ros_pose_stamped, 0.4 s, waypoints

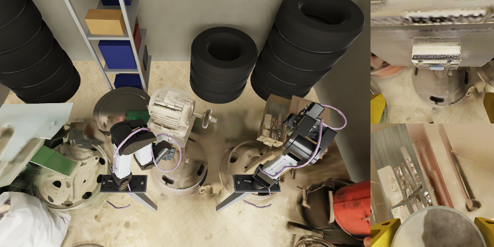R 282 -556 1227, 41 -36 -84, -66 -75 0, 68. L 215 144 1118, 69 -17 -70, -29 -96 -5, 94. Camera -199 35 2120, 48 -1 -87, -1 -100 1
right_pose: {position: {x: 0.2819, y: -0.5559, z: 1.2268}, orientation: {x: 0.897, y: -0.339, z: 0.266, w: 0.098}}
right_gripper: {position: 0.0677}
left_pose: {position: {x: 0.2149, y: 0.1436, z: 1.1183}, orientation: {x: 0.912, y: -0.146, z: 0.383, w: 0.031}}
left_gripper: {position: 0.0938}

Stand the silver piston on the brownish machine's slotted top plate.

right_pose: {position: {x: 0.3000, y: -0.6406, z: 1.2474}, orientation: {x: 0.846, y: -0.395, z: 0.324, w: 0.153}}
right_gripper: {position: 0.0266}
left_pose: {position: {x: 0.2152, y: 0.1437, z: 1.1184}, orientation: {x: 0.912, y: -0.146, z: 0.383, w: 0.031}}
left_gripper: {position: 0.0944}
